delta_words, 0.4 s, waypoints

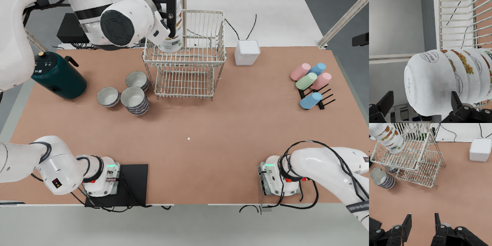R 422 255 305, -41 83 37, 90 30 32, 40. L -98 358 631, 16 39 91, -8 92 -38, 90. Camera 936, -1 93 36, 100 2 0

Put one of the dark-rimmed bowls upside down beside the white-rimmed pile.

R open 1 L down 2 away 1 tipaway 0
